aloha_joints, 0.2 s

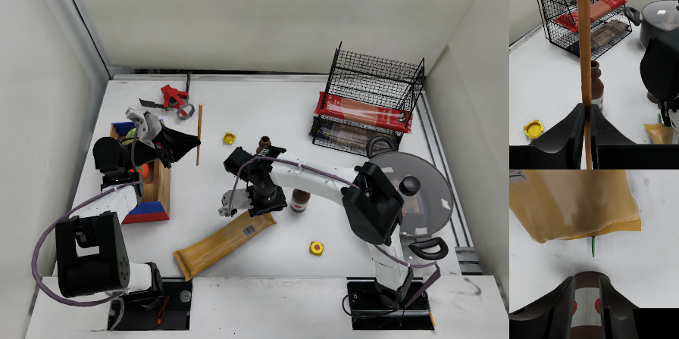R joints 55 118 92 -64 0 -52, 236 -20 50, -1 -1 -100, 96 29 -1, 20. L joints 9 79 35 64 75 -18, 325 189 245, 40 -91 9, -92 -40 0, 6. Camera -155 46 951, 49 -1 -87, 0 -100 1
[0.163, 1.379, 0.606, 1.121, 1.311, -0.321, 0.07, 0.960, 2.054, 1.604, -1.123, 0.003, -0.913, 0.23]

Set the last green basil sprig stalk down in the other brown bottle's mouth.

[0.163, 1.379, 0.606, 1.121, 1.311, -0.321, 0.00, 0.953, 2.045, 1.570, -1.070, -0.017, -0.921, 0.22]
